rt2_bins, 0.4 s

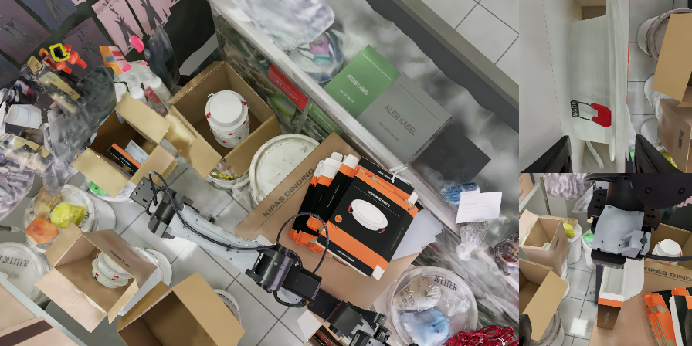R -9 -241 315, 2 89 -46, 100 2 7, 98. L 19 -60 190, -4 -6 -100, -99 16 3, 42. Camera 53 2 1219, 15 9 -98, 52 -85 0

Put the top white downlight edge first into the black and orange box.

0 128 128 128 128 128 128 0 128 128 129 126 128 128 149
